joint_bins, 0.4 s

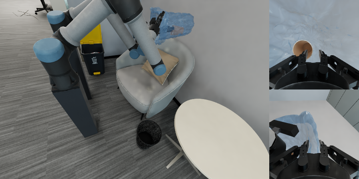R joints -195 -39 93 -279 -47 -39, 675 -115 1069, 67 53 52, -23 -52 82, 33. L joints -219 -30 77 -237 -66 -30, 803 -98 979, 96 -25 15, -29 -78 55, 38. Camera 161 -823 1242, 33 59 -74, 92 -38 11

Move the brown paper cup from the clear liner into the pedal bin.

128 128 128 128 128 128 0 130 131 119 135 126 127 100
